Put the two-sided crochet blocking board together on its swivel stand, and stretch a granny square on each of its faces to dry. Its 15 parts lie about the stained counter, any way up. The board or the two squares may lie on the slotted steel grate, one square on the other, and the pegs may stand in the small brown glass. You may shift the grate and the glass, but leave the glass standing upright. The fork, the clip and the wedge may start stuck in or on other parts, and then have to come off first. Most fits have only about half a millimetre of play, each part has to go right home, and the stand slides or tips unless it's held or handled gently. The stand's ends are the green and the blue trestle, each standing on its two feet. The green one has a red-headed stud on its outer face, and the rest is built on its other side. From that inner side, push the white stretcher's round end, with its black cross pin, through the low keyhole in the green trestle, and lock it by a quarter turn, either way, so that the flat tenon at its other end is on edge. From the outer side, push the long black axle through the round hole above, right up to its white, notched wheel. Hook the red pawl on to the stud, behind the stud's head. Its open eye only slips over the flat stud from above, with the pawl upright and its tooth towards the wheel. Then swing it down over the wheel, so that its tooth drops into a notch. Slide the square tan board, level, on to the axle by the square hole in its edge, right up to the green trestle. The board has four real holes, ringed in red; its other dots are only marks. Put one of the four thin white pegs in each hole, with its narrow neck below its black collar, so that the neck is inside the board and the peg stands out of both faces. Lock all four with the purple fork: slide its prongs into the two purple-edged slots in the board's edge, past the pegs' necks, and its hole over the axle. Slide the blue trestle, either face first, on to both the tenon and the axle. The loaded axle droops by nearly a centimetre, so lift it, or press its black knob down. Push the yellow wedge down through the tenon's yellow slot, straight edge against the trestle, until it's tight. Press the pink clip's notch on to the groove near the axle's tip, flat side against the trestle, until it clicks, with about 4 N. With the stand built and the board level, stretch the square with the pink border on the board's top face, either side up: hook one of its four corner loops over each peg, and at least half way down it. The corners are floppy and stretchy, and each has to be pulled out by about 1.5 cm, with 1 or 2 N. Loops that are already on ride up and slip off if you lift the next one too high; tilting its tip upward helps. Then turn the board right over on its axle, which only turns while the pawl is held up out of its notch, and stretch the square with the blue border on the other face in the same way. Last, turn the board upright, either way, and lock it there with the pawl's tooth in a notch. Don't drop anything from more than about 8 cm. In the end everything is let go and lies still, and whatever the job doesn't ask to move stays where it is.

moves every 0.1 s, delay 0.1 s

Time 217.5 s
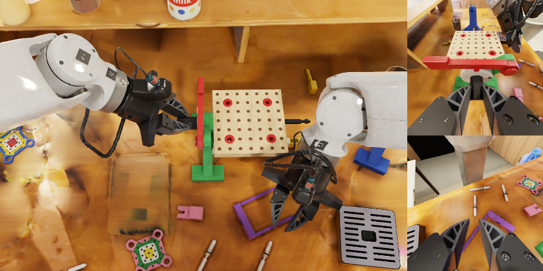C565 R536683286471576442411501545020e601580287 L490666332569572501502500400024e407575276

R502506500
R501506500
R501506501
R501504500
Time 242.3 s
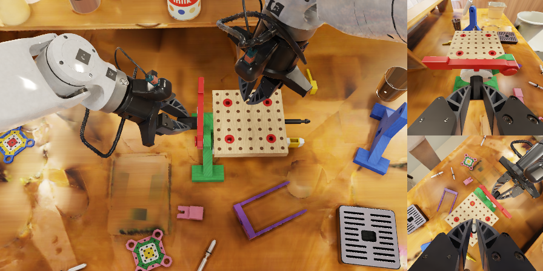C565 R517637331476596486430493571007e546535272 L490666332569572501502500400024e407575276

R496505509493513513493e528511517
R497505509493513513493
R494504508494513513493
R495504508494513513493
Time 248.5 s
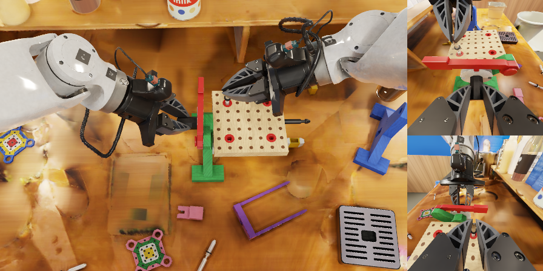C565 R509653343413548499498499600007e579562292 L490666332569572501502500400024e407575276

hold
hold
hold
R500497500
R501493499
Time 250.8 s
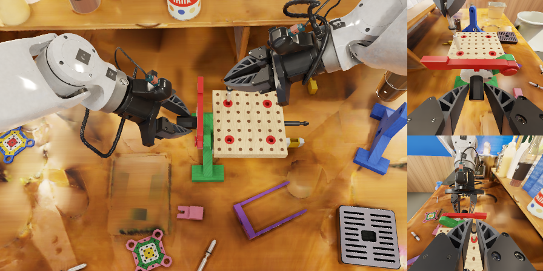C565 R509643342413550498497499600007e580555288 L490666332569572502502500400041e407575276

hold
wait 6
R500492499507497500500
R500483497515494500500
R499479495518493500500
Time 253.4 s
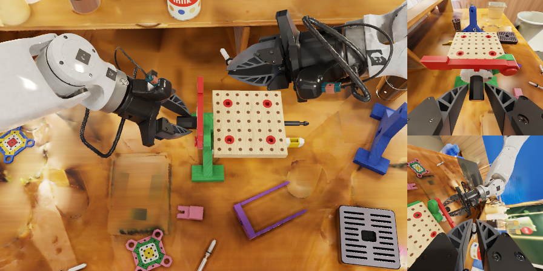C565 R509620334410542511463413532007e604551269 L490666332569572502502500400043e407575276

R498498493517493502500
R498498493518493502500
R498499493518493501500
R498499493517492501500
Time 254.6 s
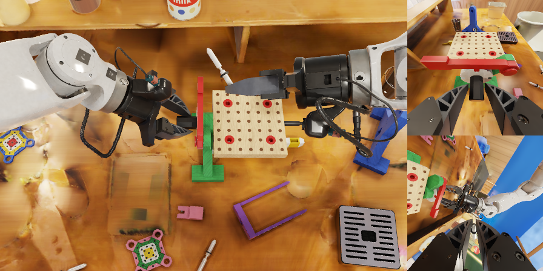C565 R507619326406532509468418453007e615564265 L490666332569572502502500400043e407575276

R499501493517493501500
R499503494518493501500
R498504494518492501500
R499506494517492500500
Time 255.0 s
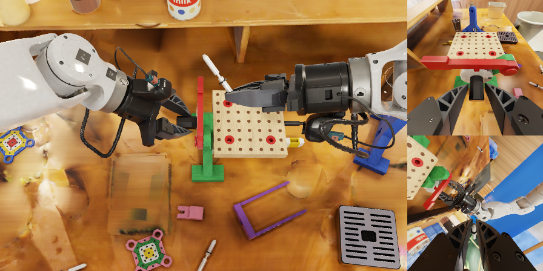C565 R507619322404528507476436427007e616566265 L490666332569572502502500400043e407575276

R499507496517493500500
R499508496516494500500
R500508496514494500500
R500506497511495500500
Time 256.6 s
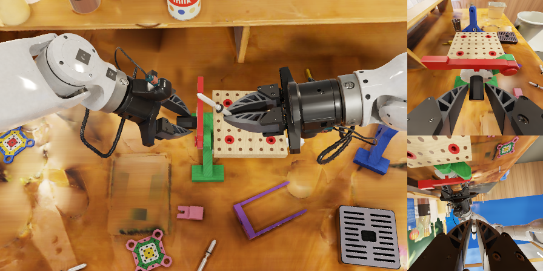C565 R506627317403525498499490400007e614569269 L490666332569572502502500400043e407575276

R499505499508497500500
R500504499505498500500
R500502501
hold
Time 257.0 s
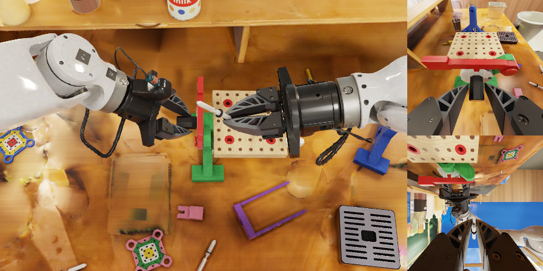C565 R506628317403525497503499400007e614570270 L490666332569572502502500400043e407574275

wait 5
L489489500
L479479499
L478470500500499500478
L482467498500500500478
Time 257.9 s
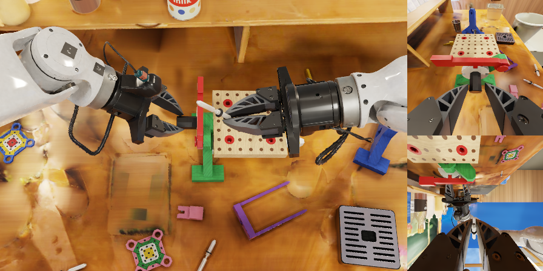C565 R506629317403525497503500400007e614570271 L485661331569572501502499400038e405572272

L494456492501500499487
L503449487
L509443484
L509441485
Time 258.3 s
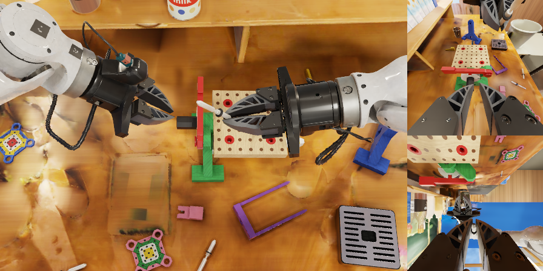C565 R506629317403525497503500400007e614570271 L483644327569572500503498400022e400567264

L509441484
L509442484
L509442484501500500500
L509443484e501481481
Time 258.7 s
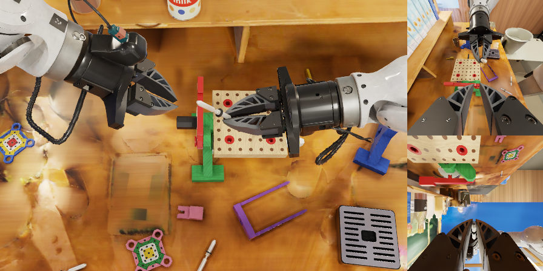C565 R506629317403525497503500400007e614570271 L486622320569572500503498400022e397561255

L506464491
L501487497
hold
hold
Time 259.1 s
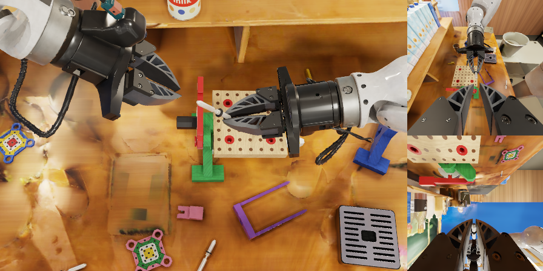C565 R506629317403525497503500400007e614570271 L488611317569572501503499400022e398557251

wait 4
R500501502493503500500
R501503504485506499500
R501504504482507499500
R501503504482507500500
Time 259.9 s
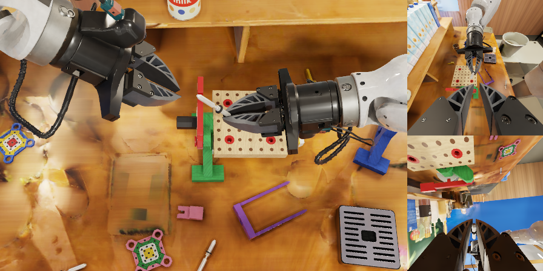C565 R506629319403526500497486401007e614570271 L488611317569572501503499400022e398557251

R501503504482507500500
R501504504482507500500
R501504504482507500500
R501504504482507500500
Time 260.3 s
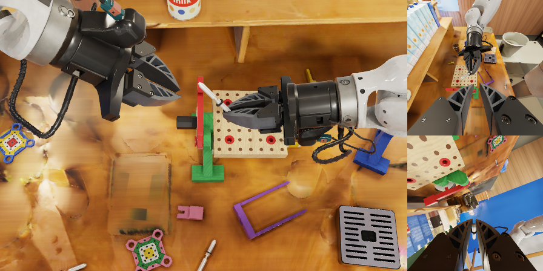C565 R506630321404526503486461409007e614570271 L488611317569572501503499400022e398557251

R501504504481507499500
R501504504481507499500
R501503504483507500500
R501503504483507500500
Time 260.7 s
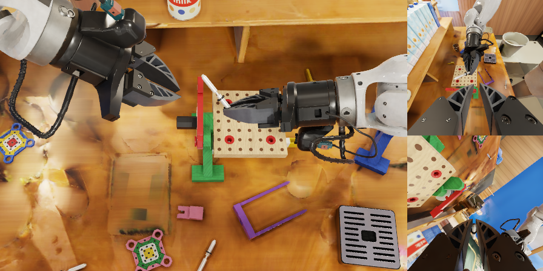C565 R507632323404528506477439424007e614570271 L488611317569572501503499400022e398557251

R501503504482507499500
R500503505482507499500
R500503505482507500500
R501503505482507500500
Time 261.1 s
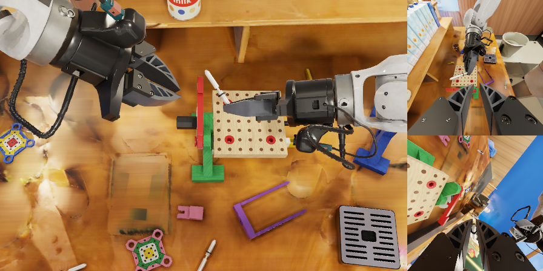C565 R507633326405531509470422446007e613569271 L488611317569572501503499400022e398557251

R501503505482507499500
R501503505483507499500
R501503506483507500500
R502503506482508500500
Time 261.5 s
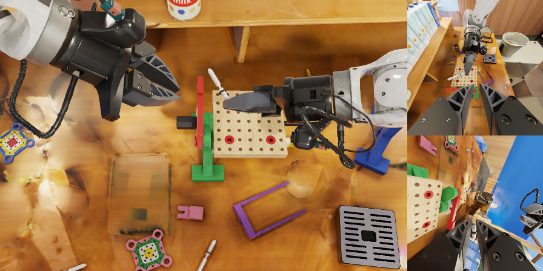C565 R507634328406533510465411472007e612568272 L488611317569572501503499400022e398557251

R502503506482508499500
R501503505483507499500
R501503505483507499500
R501503505482507499500
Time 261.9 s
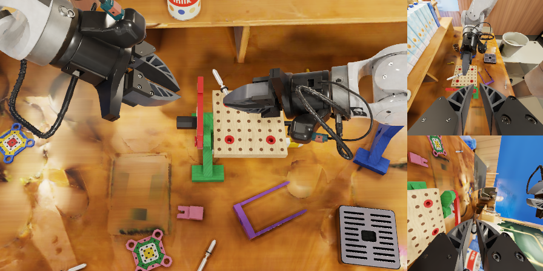C565 R508636330408537511463407500007e610566273 L488611317569572501503499400022e398557251

R501503506483507500500
R501503506483507500500
R502504505482507499500
R502503505482507499500
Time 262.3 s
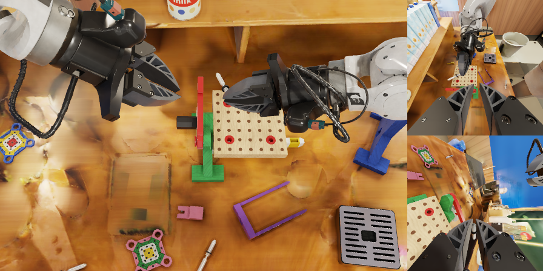C565 R508637332409540511464410525007e608564274 L488611317569572501503499400022e398557251

R502503506483507499500
R502503506483507499500
R501503506483507499500
R501504506483507499500
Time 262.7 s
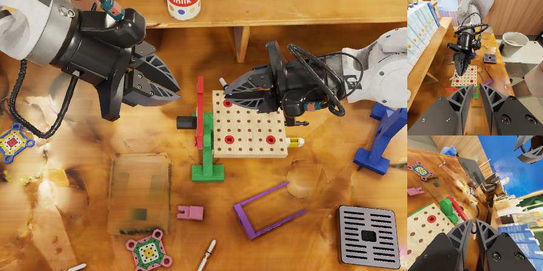C565 R508638334410543509468422554007e603560277 L488611317569572501503499400022e398557251

R502504506482507499500
R502503506482507499500
R502503506483508499500
R502503506484507499500e498504504
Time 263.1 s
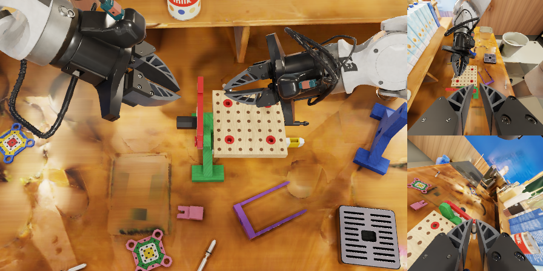C565 R509640337412546507474440576007e598558280 L488611317569572501503499400022e398557251

R502502504490504499500e503506502
R500500505491504501500
R500501504488506501500
R500501504489505500500
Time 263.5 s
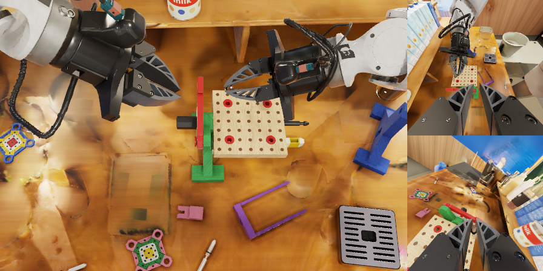C565 R509641338412548505480455587007e597559281 L488611317569572501503499400022e398557251

R500501504490504500500
R500501505488505500500
R500502504489505500500
R500501504489505500500
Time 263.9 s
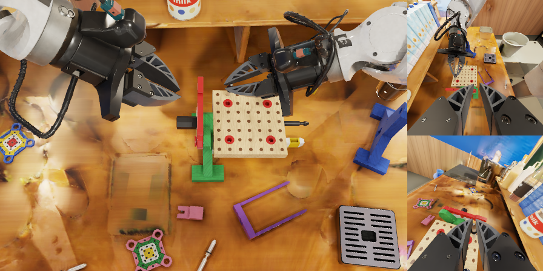C565 R509642340413549503486470595007e596560283 L488611317569572501503499400022e398557251

R500502504487505499500
R500501505489505500500
R500501505489505500500
R501502504488505500500
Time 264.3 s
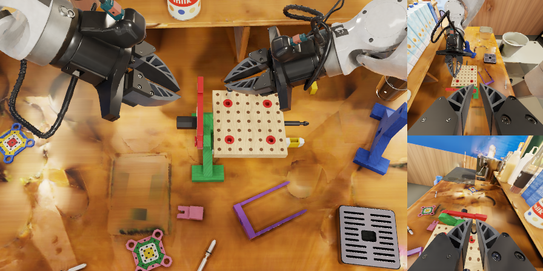C565 R510643341413550500493487599007e595562284 L488611317569572501503499400022e398557251

R500501505489505500500
R500500503494503500500
hold
hold
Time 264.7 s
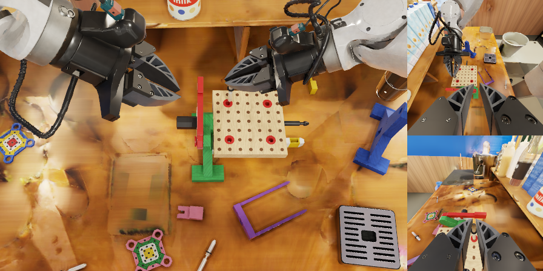C565 R510643342414550499498499600007e594563285 L488611317569572501503499400022e398557251

hold
R500501500500500502500
R500503500501500503500
R502505500501501503500
R502503500
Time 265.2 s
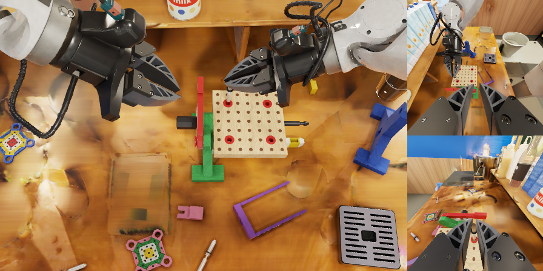C565 R510644342412548499498498600007e594564286 L488611317569572501503499400022e398557251

R501504499
R501505500500500501500
R501506499500500502500
R501506500
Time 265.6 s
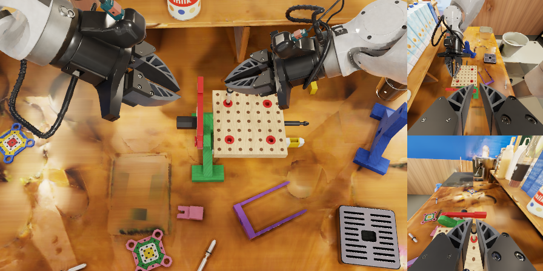C565 R510645342411546499498498600007e595566286 L488611317569572501503499400022e398557251

R501505501
R501505501
R500504500
R500504500
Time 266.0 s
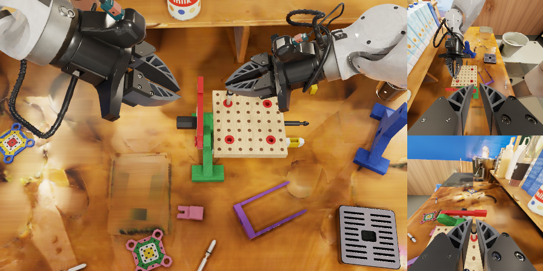C565 R510647342411545500499498600007e595567287 L488611317569572501503499400022e398557251

R500505500
R500506500
R500506500
R500505500
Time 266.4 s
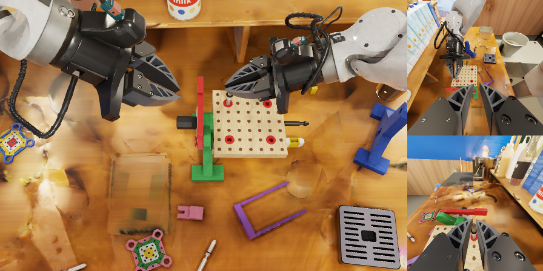C565 R510649342411545500499498600007e594568287 L488611317569572501503499400022e398557251

R500505500
R500506500
R500506500
R500505500
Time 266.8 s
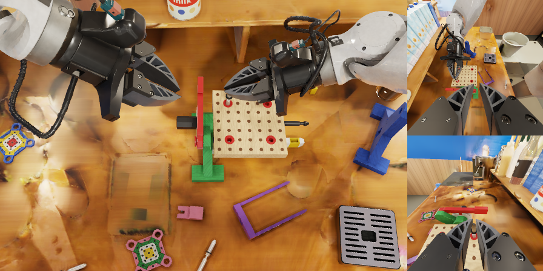C565 R510651342411545500499498600007e594569288 L488611317569572501503499400022e398557251

R500505500
R500506500
R501506500
R501506500
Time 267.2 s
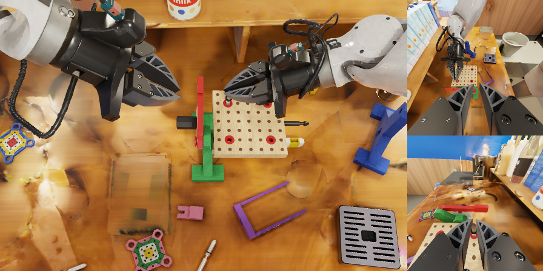C565 R510652342411545500499498600007e594570288 L488611317569572501503499400022e398557251

R500506500
R500506500
R500505500
R500506500
